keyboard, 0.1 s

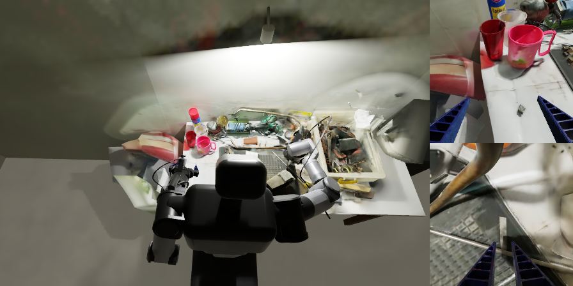R 470 1325 569, 15 97 21, 82 0 -57, 25. L -176 1245 516, 13 56 82, 98 3 -17, 103. Camera 1369, -1 88 47, 100 1 0

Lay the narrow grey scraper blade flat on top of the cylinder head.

R> d1 f2 s1 i1 l1 x1
